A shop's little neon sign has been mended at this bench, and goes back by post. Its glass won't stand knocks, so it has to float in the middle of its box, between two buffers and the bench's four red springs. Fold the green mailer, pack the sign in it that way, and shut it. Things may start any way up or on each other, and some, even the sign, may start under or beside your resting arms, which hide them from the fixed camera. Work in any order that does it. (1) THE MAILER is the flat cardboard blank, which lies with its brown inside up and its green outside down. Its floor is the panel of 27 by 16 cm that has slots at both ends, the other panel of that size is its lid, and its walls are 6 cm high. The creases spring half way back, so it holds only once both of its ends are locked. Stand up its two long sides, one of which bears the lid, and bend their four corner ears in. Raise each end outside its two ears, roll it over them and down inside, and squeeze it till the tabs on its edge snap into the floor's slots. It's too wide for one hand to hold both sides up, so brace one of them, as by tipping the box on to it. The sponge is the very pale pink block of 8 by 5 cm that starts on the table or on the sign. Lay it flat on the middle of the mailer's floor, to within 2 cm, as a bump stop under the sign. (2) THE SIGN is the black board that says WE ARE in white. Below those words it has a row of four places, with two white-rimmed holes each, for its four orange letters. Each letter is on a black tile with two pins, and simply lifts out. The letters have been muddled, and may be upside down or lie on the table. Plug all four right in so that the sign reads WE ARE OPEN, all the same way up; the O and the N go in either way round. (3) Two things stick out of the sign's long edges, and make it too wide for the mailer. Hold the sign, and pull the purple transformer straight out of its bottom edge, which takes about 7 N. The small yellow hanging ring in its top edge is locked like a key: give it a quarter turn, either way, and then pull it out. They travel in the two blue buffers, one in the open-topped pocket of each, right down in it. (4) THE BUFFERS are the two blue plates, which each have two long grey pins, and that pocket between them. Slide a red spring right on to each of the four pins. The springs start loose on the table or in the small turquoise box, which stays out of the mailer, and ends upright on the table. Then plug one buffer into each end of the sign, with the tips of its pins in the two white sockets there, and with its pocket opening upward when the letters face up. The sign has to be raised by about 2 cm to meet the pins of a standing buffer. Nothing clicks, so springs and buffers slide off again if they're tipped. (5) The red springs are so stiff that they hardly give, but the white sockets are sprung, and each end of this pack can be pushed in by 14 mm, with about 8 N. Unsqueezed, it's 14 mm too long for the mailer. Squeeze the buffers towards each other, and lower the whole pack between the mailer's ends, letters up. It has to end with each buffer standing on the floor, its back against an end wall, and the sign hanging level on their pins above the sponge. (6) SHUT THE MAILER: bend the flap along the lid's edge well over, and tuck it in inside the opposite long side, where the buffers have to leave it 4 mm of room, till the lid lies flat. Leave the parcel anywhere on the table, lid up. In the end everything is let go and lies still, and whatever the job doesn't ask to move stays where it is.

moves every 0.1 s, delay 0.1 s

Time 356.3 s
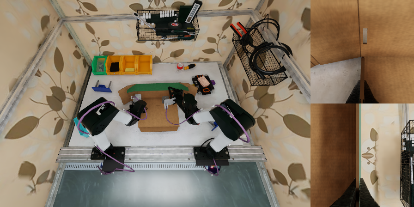C561 R519667375449506586501400507003 L467705369497558582600501503002

R501503494504503500499 L502499506
R501503495503503500499 L502499505
R501503497502503500499 L502499505
R501502498501504499499 L502499505
R501502499501504499499 L502499505
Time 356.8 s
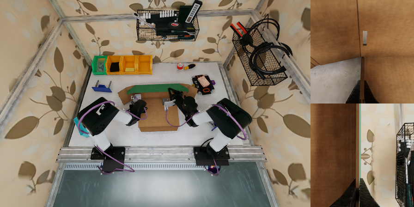C561 R519668373449502586501400502003 L467705369497558582600501503002

R501502499500504499499 L502499505
R501502500500504500499 L502499505
R501502500500504500499 L503499504
R502502500500504500499 L503499503
R502502500500504499499 L503499501
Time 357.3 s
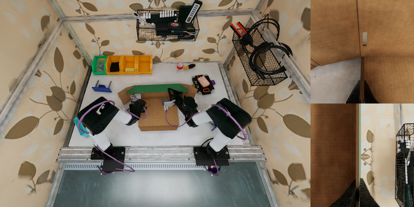C561 R519668373449502586501400502003 L467705370497557582600501503002

R502502500500504499499 L503499500
R502502500500504499499 L503499500
R502502500500504499499 L503499500
R502502500500504500499 L503499500
R502502500500504500499 L503499500
R503502501500503500499 L503499500
R503502501500503499499 L503499500
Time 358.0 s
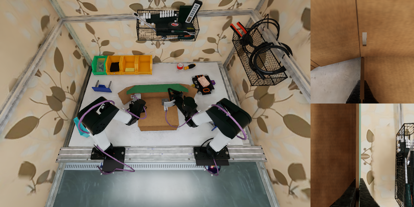C561 R519668373449502586501400502003 L466705370497557582600501502002

R502502501500503499499 L503499500
R503502504500503499499 L503500500500501499540
R505502506500504500499 L503500500500501499540
R504502506500504500499 L503499485500500499533
R504502506500504500499 L502500469
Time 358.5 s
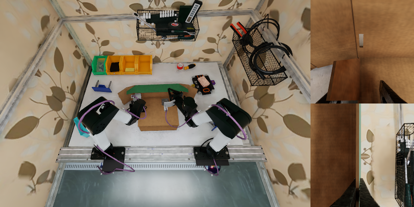C561 R519668373449501586501400502003 L467705371499557582600500501041

R504502505500503499499 L502500454
R504502505500503499499 L497499459
R504502505500503499499 L487484472501497503460
R502502504499503500499 L477472485501495504460
R503502504499503500499 L472468487501495506473
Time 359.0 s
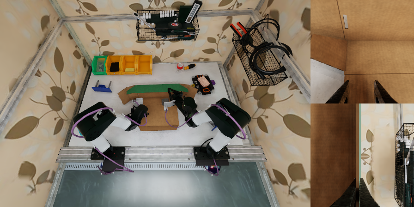C561 R519668373449501586501400502003 L472702361505556583600495497014

R503502504499503500499 L471464489500496507500
R503502505500503499499 L470469489498496509500
R503502505500503499499 L469472489496497511500
R503502504500503499499 L476482491496498511500
R502502504 L479478493497499511500
